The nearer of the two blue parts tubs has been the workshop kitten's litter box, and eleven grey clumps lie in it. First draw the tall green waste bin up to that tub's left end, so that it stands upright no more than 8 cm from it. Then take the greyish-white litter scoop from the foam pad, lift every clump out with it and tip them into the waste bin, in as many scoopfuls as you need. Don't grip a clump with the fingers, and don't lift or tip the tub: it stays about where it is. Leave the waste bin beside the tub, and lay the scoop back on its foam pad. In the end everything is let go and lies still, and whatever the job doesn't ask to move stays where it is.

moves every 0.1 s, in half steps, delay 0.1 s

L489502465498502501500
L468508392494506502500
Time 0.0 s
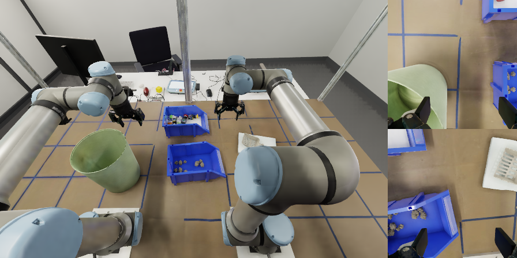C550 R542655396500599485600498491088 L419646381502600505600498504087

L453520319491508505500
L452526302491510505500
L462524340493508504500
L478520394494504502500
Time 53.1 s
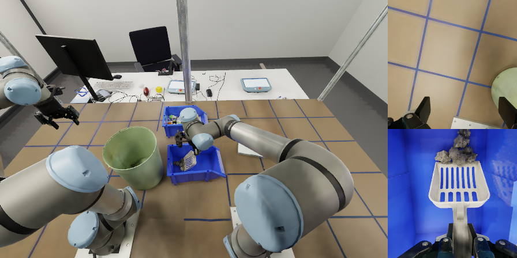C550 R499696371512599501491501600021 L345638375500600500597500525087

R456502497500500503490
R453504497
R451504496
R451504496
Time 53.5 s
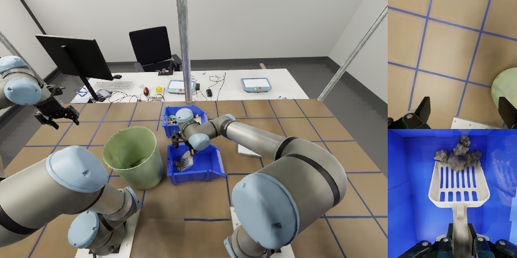C550 R494696370511599500491501600021 L345638375500600500597500525087

R451504496500500503490
R456502497
R465502498
R470500498
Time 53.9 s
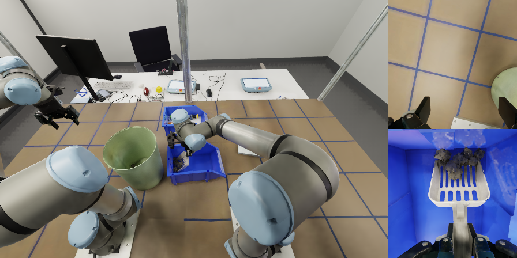C550 R489697370510599500491501600021 L345638375500600500597500525087

R475500497
R490508500498500510490
R506514501498500520490
R511516501498500523490
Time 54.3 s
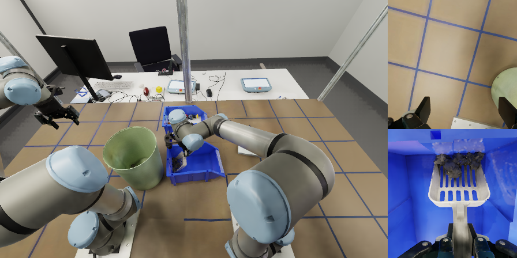C550 R486698370508600500491501600021 L345638375500600500597500525087

R523518502497500531490
R528518503498500535490
R528514503497500534490
R528512503498500535490
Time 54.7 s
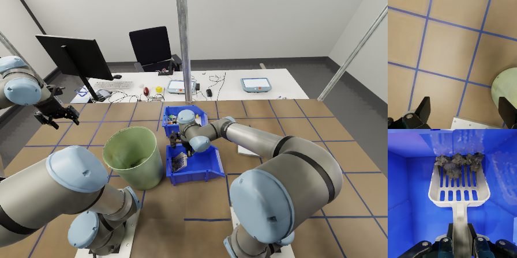C550 R488700370497600499491501600021 L345638375500600500597500525087

R528510503497500534490
R528506503498500535490
R528504503498500538490
R530502502497502547490
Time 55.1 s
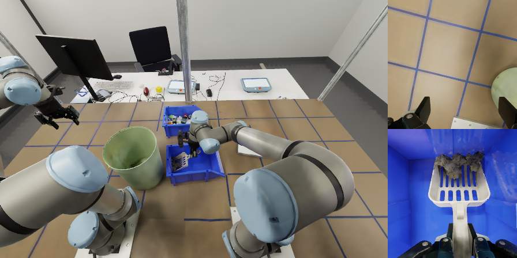C550 R491701370483598497491501600021 L345638375500600500597500525087

R528500500498502551490
R523500499497502541490
R522496498497500544490
R522494498498500545490
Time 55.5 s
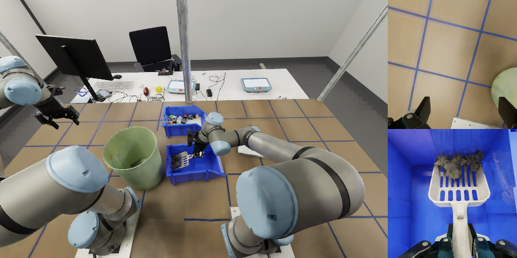C550 R494702370465593496491501600021 L345638375500600500597500525087

R517494499499500537490
R516492497497500541490
R516490497499500542490
R513492497498500535490
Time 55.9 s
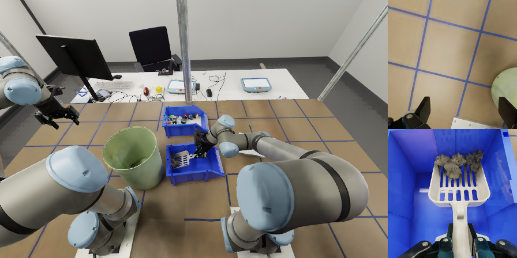C550 R497701369448585494490501600021 L345638375500600500597500525087

R513490497498500535490
R512490496498500533490
R512490496497500531490
R512490496499502527490
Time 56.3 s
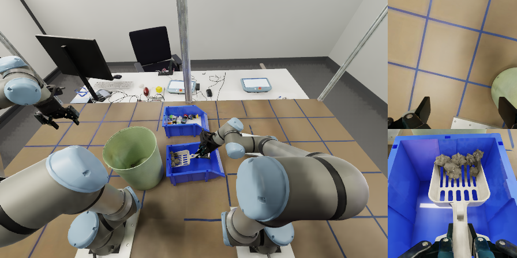C550 R498700369436576493490501600021 L345638375500600500597500525087

R510488497499502524490
R510486497498502523490
R509478498498500520490
R507468499498500517490
